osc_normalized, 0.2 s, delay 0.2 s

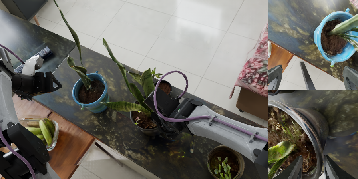R 310 83 113, 30 31 -90, -60 -67 -43, 27. L 386 466 227, 37 -23 -90, 6 -96 27, 79. Camera -37 6 947, 49 19 -85, 8 -98 -17

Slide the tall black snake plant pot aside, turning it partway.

[0.003, 0.001, 0.000, 0.000, 0.000, 0.000, 0.48, 0.000, 0.000, 0.000, 0.000, 0.000, 0.000, -0.78]
